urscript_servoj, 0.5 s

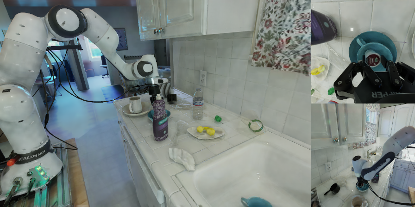R joints 15 30 -6 -107 -16 133 24, 622 49 57, -2 -26 -97, 4 96 -26, 50. Camera 187 -693 476, 45 80 -39, 85 -52 -8
servoj([0.2568, 0.5204, -0.1122, -1.8695, -0.2772, 2.3238, 0.4125])
rq_move(110)

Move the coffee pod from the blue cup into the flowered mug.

servoj([0.2553, 0.4869, -0.1120, -1.8778, -0.2781, 2.3060, 0.3964])
rq_move(226)
